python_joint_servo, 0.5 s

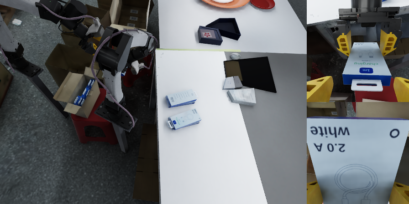R joints 1 96 62 -73 -45 66, 225 -186 120, -23 71 -67, -95 -30 0, 66. L joints -62 97 81 -29 7 8, 209 -115 215, 23 -68 -70, -95 -31 -1, 66. Camera -275 -604 865, 46 17 -87, 47 -88 7
right.servo_j([0.022, 1.680, 1.074, -1.272, -0.787, 1.161])
right.gripper.move(0.066)
left.servo_j([-1.076, 1.689, 1.410, -0.503, 0.129, 0.134])
left.gripper.move(0.066)

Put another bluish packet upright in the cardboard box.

right.servo_j([0.022, 1.680, 1.074, -1.272, -0.785, 1.161])
right.gripper.move(0.061)
left.servo_j([-1.076, 1.725, 1.378, -0.497, 0.147, 0.131])
left.gripper.move(0.061)
